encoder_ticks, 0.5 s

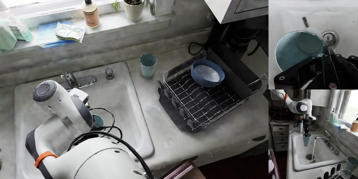R joints -6 -21 15 -149 0 127 26, 399 40 175, -2 -10 -99, 30 95 -10, 4. Camera 53 27 993, 41 -27 -87, -55 -83 0
1977,1812,2214,357,2042,3494,2348,4

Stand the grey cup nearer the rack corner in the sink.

1989,2121,2286,605,1950,3525,2519,0
